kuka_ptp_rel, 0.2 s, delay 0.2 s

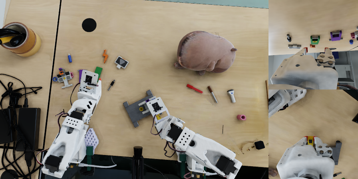R joints -66 -40 49 73 60, 62 -74 33, 5 5 -100, -47 88 2, 13. L joints 9 -49 85 -1 92, 199 161 36, 80 -16 -58, 22 98 3, 39. Camera 101 17 669, 12 1 -99, 7 -100 0

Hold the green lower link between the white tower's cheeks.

R: GRIP(0.0)
L: PTP_REL {A1 0.05, A2 -0.27, A3 0.13, A4 0.21, A5 0.16}
L: GRIP(37.7)
